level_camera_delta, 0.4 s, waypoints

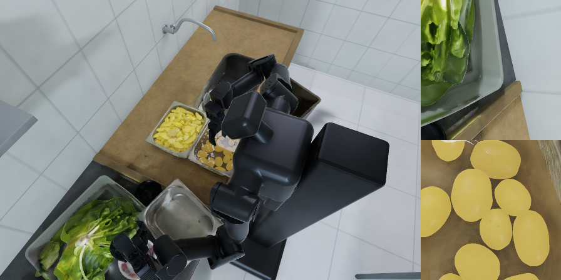R 50 1172 680, 11 99 -11, -71 0 -70, 70. L -350 1039 176, -55 57 62, 75 0 66, 103. Camera 1281, 0 86 50, 100 0 0

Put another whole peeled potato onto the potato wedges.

R506581494501487501501
